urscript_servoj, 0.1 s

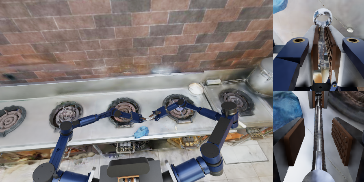R joints -21 32 -80 153 48 -101, 478 -197 101, -1 72 -69, 99 9 9, 31. L joints 8 80 -58 57 -28 47, 474 -138 91, 13 -71 -69, 99 9 8, 8. Camera -108 -28 1222, 64 -4 -77, -8 -100 -2
servoj([-0.3712, 0.5646, -1.3942, 2.6704, 0.8456, -1.7549]) # right
rq_move(151) # right
servoj([0.1371, 1.3958, -1.0111, 0.9949, -0.4928, 0.8276]) # left
rq_move(227) # left

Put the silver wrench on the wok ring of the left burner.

servoj([-0.3809, 0.5772, -1.3804, 2.6768, 0.8515, -1.7628]) # right
rq_move(188) # right
rq_move(255) # left
